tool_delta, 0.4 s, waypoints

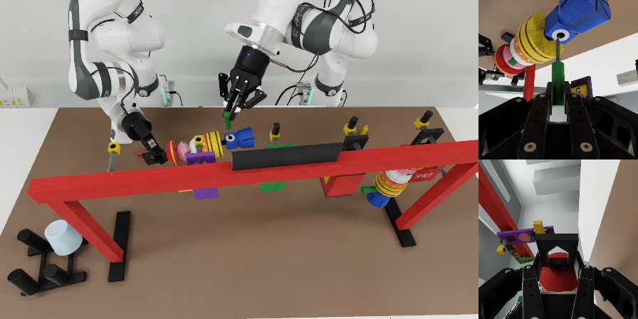R -206 652 482, 62 -4 -78, 12 99 4, 47. L -15 534 524, -40 70 -60, 83 0 -56, 15. Camera 876, 1 81 58, 100 -2 0

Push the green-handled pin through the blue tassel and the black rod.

R499500500500500500460 L501504498498498499485
